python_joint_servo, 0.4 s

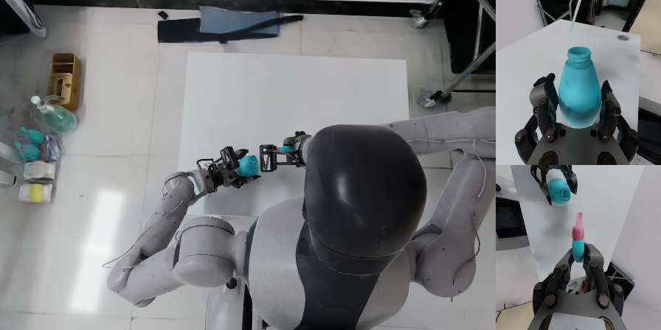R joints 30 -71 -14 -123 -5 10 64, 303 47 283, 31 28 -91, 93 10 35, 16. L joints 103 -49 -75 -96 81 -41 24, 301 155 90, 43 -87 -23, -89 -45 2, 77. Camera -45 154 1414, 25 1 -97, 4 -100 0
right.servo_j([0.530, -1.238, -0.252, -2.151, -0.086, 0.169, 1.110])
right.gripper.move(0.016)
left.servo_j([1.797, -0.852, -1.312, -1.677, 1.410, -0.718, 0.415])
left.gripper.move(0.077)

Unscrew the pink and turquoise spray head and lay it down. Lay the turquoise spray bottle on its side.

right.servo_j([0.473, -0.918, -0.468, -2.288, -0.480, 0.174, 1.006])
right.gripper.move(0.000)
left.servo_j([1.805, -0.794, -1.344, -2.045, 1.052, -0.528, -0.472])
left.gripper.move(0.038)
